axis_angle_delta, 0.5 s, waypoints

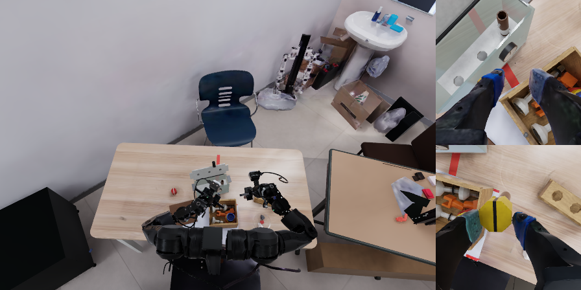R 296 -151 185, 29 30 -91, 32 -93 -20, 30. L 302 17 152, 61 -35 -71, -53 -85 -4, 24. Camera -161 -4 1321, 54 1 -84, 4 -100 1

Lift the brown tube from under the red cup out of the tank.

right position: 3.4 -7.8 -1.8; rotation: -0.40 0.31 -0.86 12.0; gripper: 0.0
left position: 8.5 -3.4 -0.3; rotation: 0.17 0.70 0.69 32.6; gripper: 2.4
